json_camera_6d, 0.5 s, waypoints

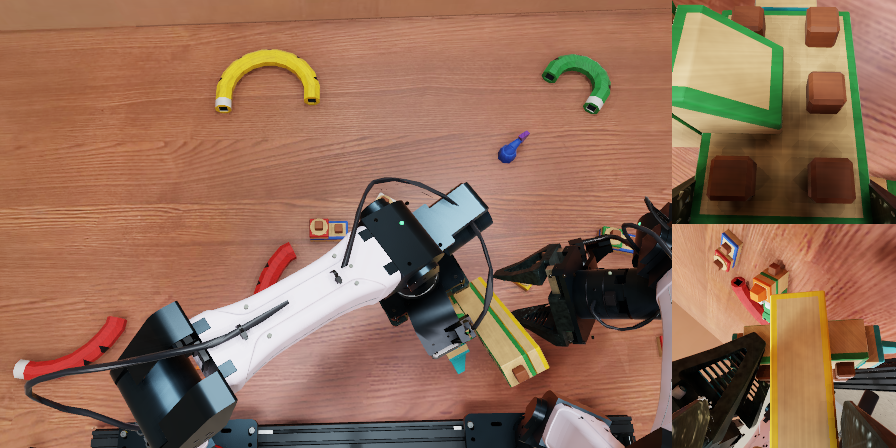R 223 91 727, -75 10 66, 37 88 29, 61. L 122 97 774, 28 36 89, -87 49 8, 63. Camera 908, -1 -34 -94
{"right": {"position": [0.223, 0.091, 0.727], "rotation": [0.554, -0.458, 0.696, 0.369, 0.884, 0.287], "gripper": 0.061}, "left": {"position": [0.122, 0.097, 0.774], "rotation": [0.408, 0.796, -0.448, -0.869, 0.490, 0.077], "gripper": 0.063}}

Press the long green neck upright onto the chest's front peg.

{"right": {"position": [0.242, 0.095, 0.732], "rotation": [0.550, -0.537, 0.640, 0.457, 0.835, 0.307], "gripper": 0.062}, "left": {"position": [0.087, 0.095, 0.761], "rotation": [0.520, 0.722, -0.456, -0.792, 0.608, 0.060], "gripper": 0.022}}
